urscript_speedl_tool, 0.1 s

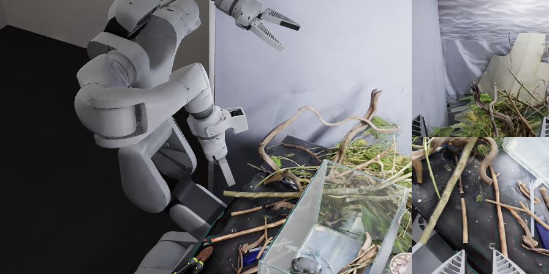R 63 1131 1223, 29 96 5, 23 -2 -97, 25. L 241 903 1577, 83 36 -43, -46 0 -89, 119. Base. Camera 1311, 0 63 78, 100 0 0

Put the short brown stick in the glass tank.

speedl(in_tool([0.014, -0.003, 0.006, 0.00, 0.00, 0.00]), a=5) # right
rq_move(199) # right
speedl(in_tool([0.000, 0.000, 0.000, 0.00, 0.00, 0.00]), a=5) # left
rq_move(2) # left
set_base([0.000, 0.000, 0.00])
